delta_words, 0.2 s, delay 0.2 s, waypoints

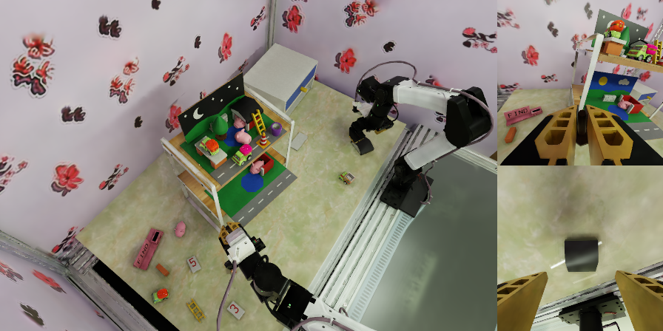R 437 958 710, 0 100 0, 91 0 41, 89. L -53 759 279, -55 2 84, 82 -20 54, 11. Camera 1024, 0 86 52, 100 0 0

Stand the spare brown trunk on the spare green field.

R right 0 tipaway 0 open 1 L right 45 down 6 near 5 tipnear 3 ccw 3 tipright 5 close 10
